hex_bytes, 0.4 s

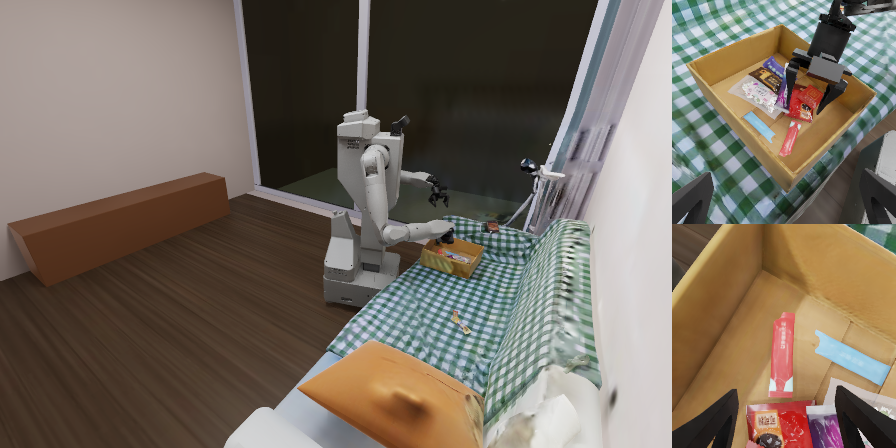R 716 1025 1853, 12 82 56, 99 -8 -10, 61. L 735 832 2044, 10 57 -82, -98 -9 -19, 89. Base. Camera 1154, 0 43 90, 100 0 0

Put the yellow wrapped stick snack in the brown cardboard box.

58D8114607E473D7614F880080080080080080002A800800800
